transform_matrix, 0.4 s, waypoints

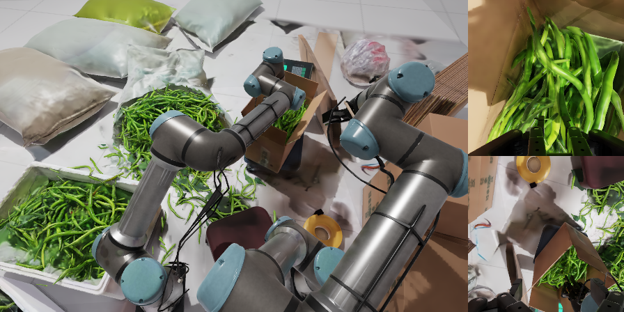R 374 -329 642, 48 0 -88, -1 100 -1, 88. L 705 -233 353, 1 -21 -98, 22 95 -21, 25. Camera -136 21 1228, 57 -3 -82, -5 -100 0
right matrix: -0.879 -0.006 0.477 0.374 -0.009 1.000 -0.003 -0.329 -0.477 -0.007 -0.879 0.642; gripper: 0.088
left matrix: -0.975 0.221 0.011 0.705 0.214 0.953 -0.215 -0.233 -0.058 -0.207 -0.977 0.353; gripper: 0.025

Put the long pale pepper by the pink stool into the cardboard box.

left matrix: -0.976 0.219 0.014 0.706 0.211 0.953 -0.218 -0.232 -0.061 -0.210 -0.976 0.358; gripper: 0.024
